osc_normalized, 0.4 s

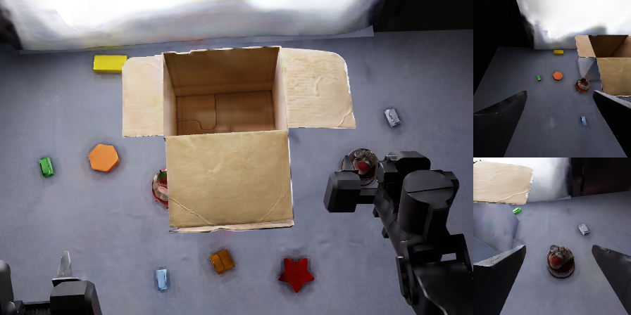R 496 -215 107, 82 5 -58, -2 -99 -12, 86. L 351 248 288, 77 0 -64, 0 -100 -1, 86. Camera 279 13 893, 29 -2 -96, -6 -100 0

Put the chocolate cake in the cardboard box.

[0.010, 0.001, -0.030, 0.006, -0.001, -0.005, -0.30, 0.000, 0.000, 0.000, 0.000, 0.000, 0.000, -1.00]
